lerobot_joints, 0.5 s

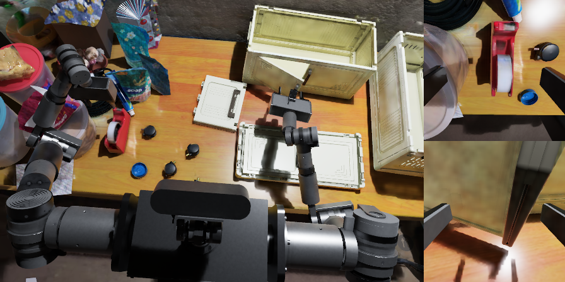R joints 118 -83 -105 -99 -11 67 26, 611 -306 130, 87 -15 -48, -17 -99 0, 80. L joints -131 -69 120 -114 -51 133 -52, 457 408 208, -1 -1 -100, -1 -100 1, 80. Camera -45 -16 1236, 35 1 -93, 7 -100 2
{"right_j1.pos": 117.5, "right_j2.pos": -82.8, "right_j3.pos": -104.7, "right_j4.pos": -99.0, "right_j5.pos": -11.1, "right_j6.pos": 67.2, "right_j7.pos": 25.7, "right_grip.pos": 100, "left_j1.pos": -130.9, "left_j2.pos": -69.4, "left_j3.pos": 120.0, "left_j4.pos": -114.0, "left_j5.pos": -50.9, "left_j6.pos": 133.0, "left_j7.pos": -52.1, "left_grip.pos": 100}

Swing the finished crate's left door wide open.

{"right_j1.pos": 119.2, "right_j2.pos": -65.9, "right_j3.pos": -105.5, "right_j4.pos": -96.5, "right_j5.pos": 23.6, "right_j6.pos": 56.2, "right_j7.pos": 9.0, "right_grip.pos": 100, "left_j1.pos": -130.9, "left_j2.pos": -69.4, "left_j3.pos": 120.0, "left_j4.pos": -114.0, "left_j5.pos": -50.9, "left_j6.pos": 133.0, "left_j7.pos": -52.1, "left_grip.pos": 100}
